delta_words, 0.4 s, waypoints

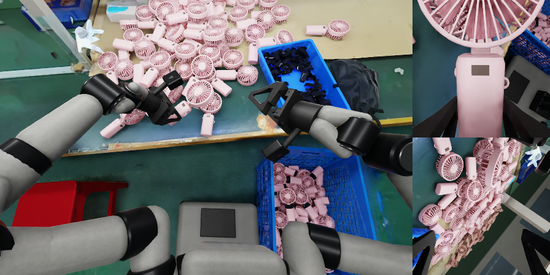R 131 394 245, -56 56 62, -67 -74 6, 89. L -108 524 296, 52 84 14, 51 -17 -84, 43. Camera 678, -1 93 38, 100 2 0

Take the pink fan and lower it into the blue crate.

R left 22 up 12 away 14 tipnear 2 tipleft 6 L right 35 up 40 near 10 tipaway 1 cw 7 tipright 7 close 43
